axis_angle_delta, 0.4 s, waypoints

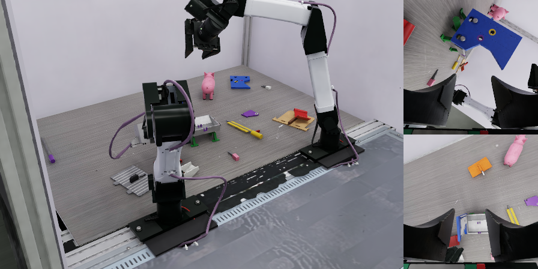R 367 -26 279, 80 -9 -59, -25 -95 -19, 55. L 236 95 113, 62 -65 -44, 52 -7 85, 65. Camera -726 720 745, 71 -50 -50, -58 -82 0

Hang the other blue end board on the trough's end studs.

right position: 10.0 -9.9 0.3; rotation: 0.09 -0.81 -0.58 11.7; gripper: 6.7
left position: 0.0 0.0 0.0; rotation: -0.28 -0.79 0.54 0.1; gripper: 6.5
